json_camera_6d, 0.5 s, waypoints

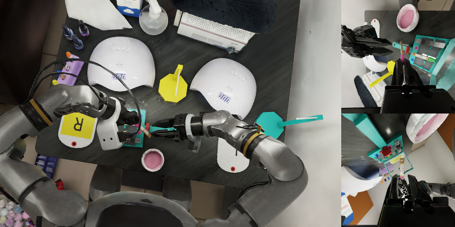R -39 41 751, -93 9 36, -16 79 -60, 22. L -90 21 743, 53 29 80, -85 20 49, 5. Camera 859, 11 -13 -99
{"right": {"position": [-0.039, 0.041, 0.751], "rotation": [0.336, 0.612, 0.716, -0.160, 0.786, -0.597], "gripper": 0.022}, "left": {"position": [-0.090, 0.021, 0.743], "rotation": [0.014, 0.937, -0.350, -0.849, 0.196, 0.491], "gripper": 0.005}}

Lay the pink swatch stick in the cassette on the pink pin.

{"right": {"position": [-0.061, 0.042, 0.762], "rotation": [0.335, 0.597, 0.729, -0.154, 0.798, -0.582], "gripper": 0.023}, "left": {"position": [-0.090, 0.021, 0.743], "rotation": [0.014, 0.936, -0.350, -0.849, 0.196, 0.491], "gripper": 0.001}}
